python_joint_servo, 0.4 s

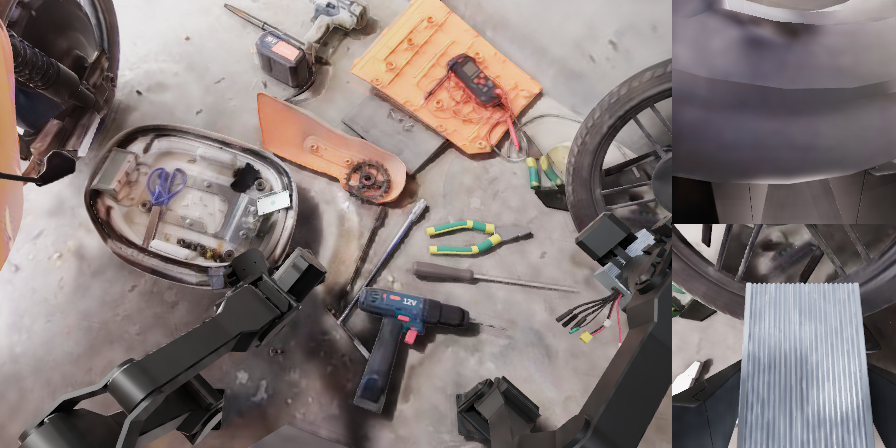R joints -42 67 59 -49 3 5, 214 -436 183, 37 -40 -84, -74 -67 0, 60. L joints -41 76 29 -26 -24 -70, 221 129 19, 47 13 -87, 50 -85 14, 29. Camera 32 1 853, 34 1 -94, 2 -100 -1
right.servo_j([-0.736, 1.165, 1.024, -0.854, 0.047, 0.080])
right.gripper.move(0.060)
left.servo_j([-0.718, 1.331, 0.503, -0.447, -0.418, -1.225])
left.gripper.move(0.029)

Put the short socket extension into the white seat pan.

right.gripper.move(0.019)
left.servo_j([-0.748, 1.352, 0.524, -0.461, -0.420, -1.259])
left.gripper.move(0.028)
